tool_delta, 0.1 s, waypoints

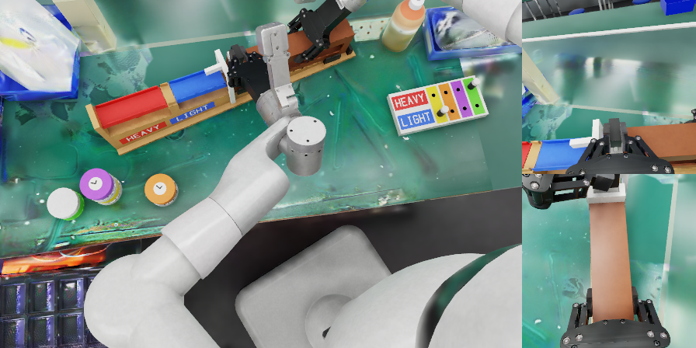R 72 860 468, -63 72 -30, -41 2 91, 47. L -42 789 410, -44 37 82, 90 16 41, 14. Camera 948, 0 97 22, 100 0 0

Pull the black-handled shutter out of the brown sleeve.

R500501503500499500489 L527495489498500499488
